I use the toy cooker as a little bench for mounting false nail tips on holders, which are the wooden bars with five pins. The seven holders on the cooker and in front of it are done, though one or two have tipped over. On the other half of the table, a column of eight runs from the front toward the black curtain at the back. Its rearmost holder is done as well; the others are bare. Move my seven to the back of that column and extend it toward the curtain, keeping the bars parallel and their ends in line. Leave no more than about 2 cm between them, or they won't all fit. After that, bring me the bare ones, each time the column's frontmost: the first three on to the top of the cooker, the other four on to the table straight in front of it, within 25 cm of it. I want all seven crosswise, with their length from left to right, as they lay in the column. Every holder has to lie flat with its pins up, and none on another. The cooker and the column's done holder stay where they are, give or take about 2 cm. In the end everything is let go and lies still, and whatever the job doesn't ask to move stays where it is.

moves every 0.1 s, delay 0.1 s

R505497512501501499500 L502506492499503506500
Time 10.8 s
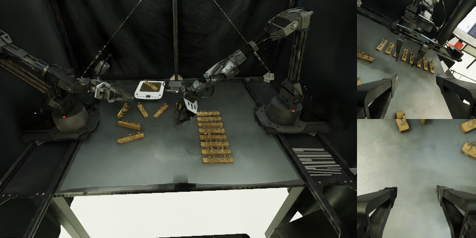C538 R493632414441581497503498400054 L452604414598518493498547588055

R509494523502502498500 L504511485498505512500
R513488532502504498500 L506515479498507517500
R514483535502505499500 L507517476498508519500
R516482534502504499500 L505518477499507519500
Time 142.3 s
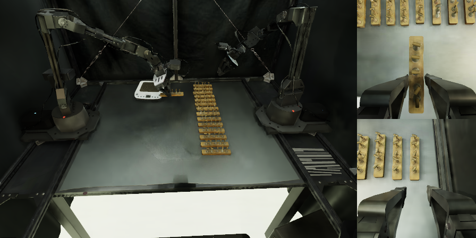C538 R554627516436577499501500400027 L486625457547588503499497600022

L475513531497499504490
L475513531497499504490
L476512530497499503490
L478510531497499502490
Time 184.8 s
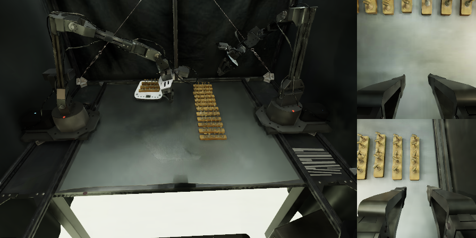C538 R554627516436577499501500400027 L490630447530595500497501600032

L533496467
L533495466
L533494467501502498500
L533494467501502497500
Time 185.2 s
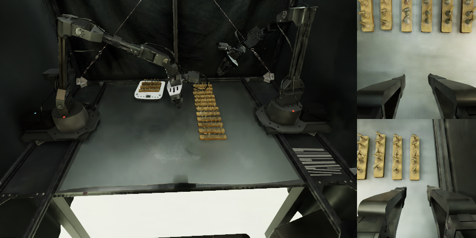C538 R554627516436577499501500400027 L500631437529596500498501600032

L533494467501501497500
L533494466
L533494465
L533493465501502498500
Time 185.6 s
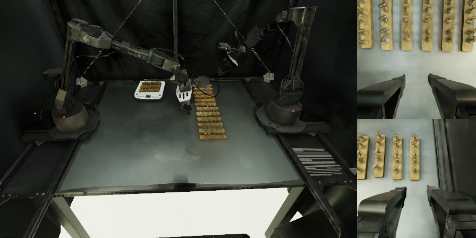C538 R554627516436577499501500400027 L510632427529596500497501600032

L533493465500502498500
L532492465500502497500
L532491465501501497500
L522491475501501497500
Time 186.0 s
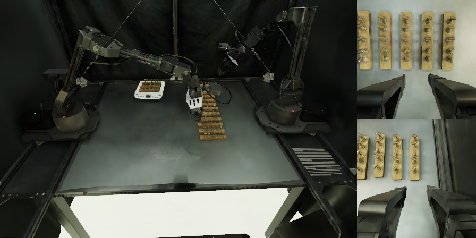C538 R554627516436577499501500400027 L520633416529596500498501600032

L521490476501502497500
L522491479500501497500
L520491479500501497500
L518491479500501497500
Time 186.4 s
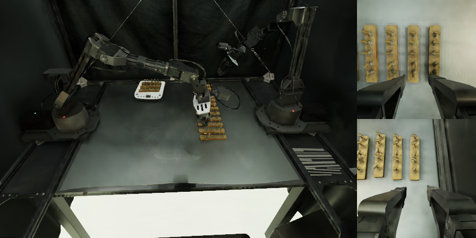C538 R554627516436577499501500400027 L526634410528596500498501600032

L516490481501501497500
L515490484501501496500
L512490486500501496500
L510489489500501496500
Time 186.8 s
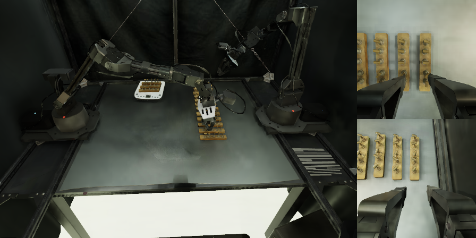C538 R554627516436577499501500400027 L530635406528596500499501600032

L509490491500501497500
L509491491500501497500
L509492489500501497500
L509492488500501496500
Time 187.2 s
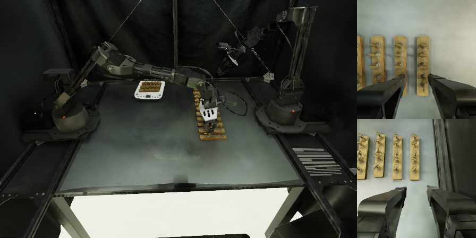C538 R554627516436577499501500400027 L531637405528596500499501600032

L508491489500501496500
L507488491500501496500
L507486493500501496500
L507486494500501496500
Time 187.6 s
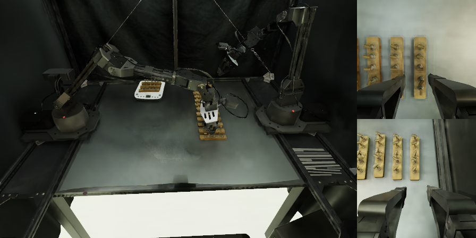C538 R554627516436577499501500400027 L532638404528596500499501600032

L506487494500500496500
L506486494500500496500
L505488494500501497500
L503490496
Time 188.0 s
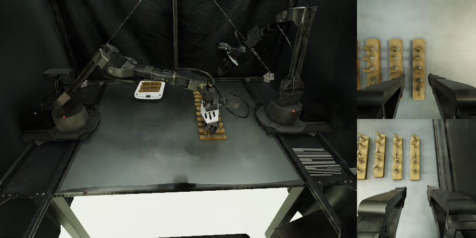C538 R554627516436577499501500400027 L533637403530596500499501600032

L501492499
L501494501
L501494500
L501495500
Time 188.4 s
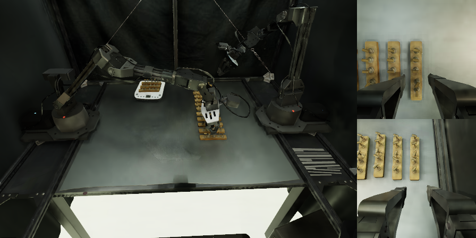C538 R554627516436577499501500400027 L533636402530595500499501600032

L501496500
L500497500
hold
hold
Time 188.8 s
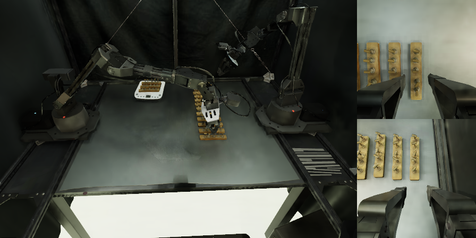C538 R554627516436577499501500400027 L533635402531595500499501600032

hold
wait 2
L500515501
L501528500
L499535501
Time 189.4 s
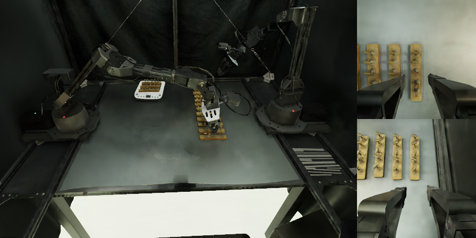C538 R554627516436577499501500400027 L534635402533594499499501600032

L497541501
L495537502501500503500
L495530502501499504500
L495522502501499503500
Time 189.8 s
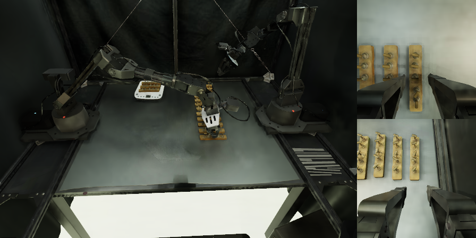C538 R554627516436577499501500400027 L535642402534594499500501600032

L494519501501499504500
L495517501500500503500
L495517501500500503500
L495517500500500503500
